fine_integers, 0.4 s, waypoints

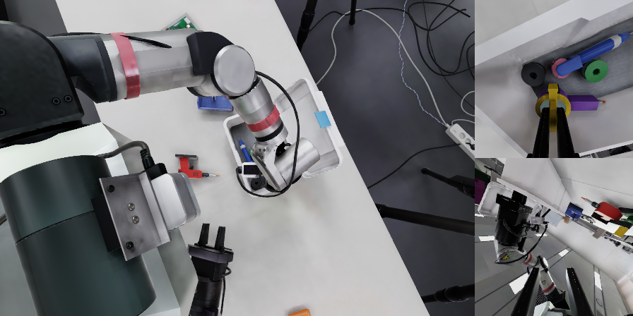R 93 -64 169, 53 85 2, -76 48 -43, 37. L 324 7 65, 1 2 -100, 42 91 2, 8. Camera 182 -23 918, 6 14 -99, 91 -40 0
9308,-6376,16934,-10499,11714,4509,3691,32432,677,6529,6815,30622,370,788

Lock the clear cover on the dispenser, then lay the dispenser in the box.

9350,-6417,16905,-10496,11731,4510,3772,32344,595,6007,6846,30648,256,2284
